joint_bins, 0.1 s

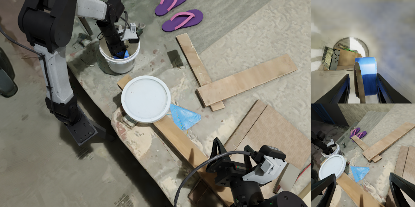R joints 25 68 55 -18 -23 7, 311 -95 249, 56 68 -48, 63 -72 -29, 88. L joints 30 119 67 -38 10 48, 311 455 -47, 7 -16 -99, -31 -94 13, 43. Camera 141 2 744, 18 21 -96, 78 -62 1

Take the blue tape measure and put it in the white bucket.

128 128 128 128 128 128 228 128 126 129 125 128 128 113
